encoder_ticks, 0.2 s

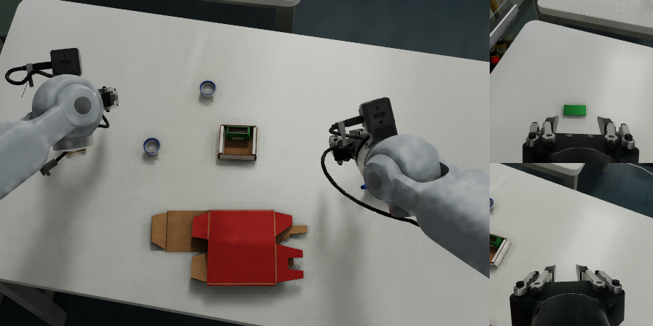R joints 44 45 -97 95 121 -26 24, 624 -183 99, 54 19 -82, 34 -94 1, 31. L joints -20 -48 65 -78 -132 27 -56, 681 270 66, 50 11 -86, 22 -98 0, 60. Camera 104 -50 1204, 38 3 -92, 7 -100 0
2551,2559,946,3131,3422,1757,2320,31,1821,1507,2790,1156,547,2356,1405,60

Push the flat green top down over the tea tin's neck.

2551,2559,946,3131,3422,1757,2320,33,1821,1509,2791,1156,549,2356,1405,61
